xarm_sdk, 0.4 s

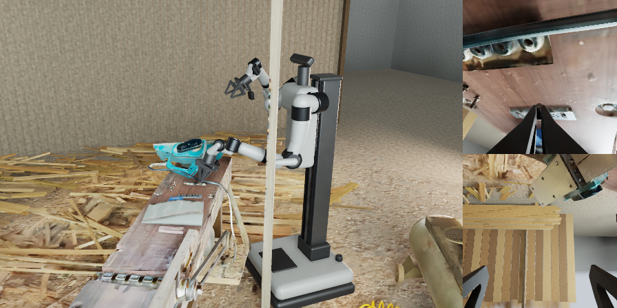R 282 -252 372, 80 0 -60, -1 100 -2, 89. L 536 77 47, 41 9 -91, -68 70 -23, 4. Camera 982 1775 818, -31 -89 -34, -94 33 0
right.set_servo_cartesian([281.8, -251.9, 371.9, -178.5, 52.9, -178.3])
right.set_gripper_position(845)
left.set_servo_cartesian([536.0, 77.4, 47.3, -165.6, 20.6, -130.8])
left.set_gripper_position(41)

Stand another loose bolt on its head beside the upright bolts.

left.set_servo_cartesian([550.6, 68.2, 61.8, -157.2, 6.6, -120.3])
left.set_gripper_position(0)
